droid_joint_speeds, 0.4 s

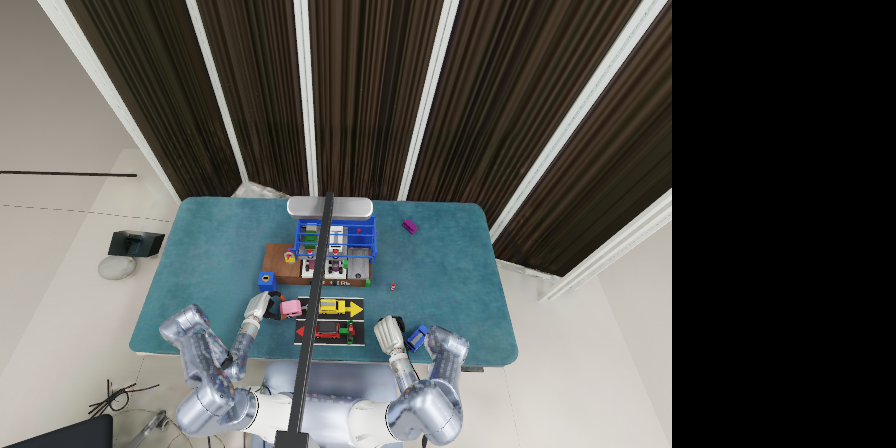R joints 49 -107 -31 -112 -53 123 -92, 294 -219 91, 31 -24 -92, 79 60 11, 56, tips -25 89 117, -39 134 135, -34 77 77, -48 82 64, -65 80 58. L joints -51 -93 16 -103 35 92 -11, 364 177 57, 18 -79 -59, 98 21 0, 53, tips -4 91 125, 11 133 148, 13 82 72, 32 78 72, 49 80 66. Camera -93 -35 1273, 56 3 -82, 5 -100 0

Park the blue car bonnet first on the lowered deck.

[-0.46, -0.14, -0.32, 0.54, -0.33, 0.00, -0.48, 0.41, 0.000, 0.000, 0.000, 0.000, 0.000, 0.000, 0.000, 0.000, 0.000, 0.000, 0.000, 0.000, 0.000, 0.000, 0.000, 0.00, 0.00, 0.00, 0.00, 0.00, 0.00, 0.00, 0.42, 0.000, 0.000, 0.000, 0.000, 0.000, 0.000, 0.000, 0.000, 0.000, 0.000, 0.000, 0.000, 0.000, 0.000, 0.000]
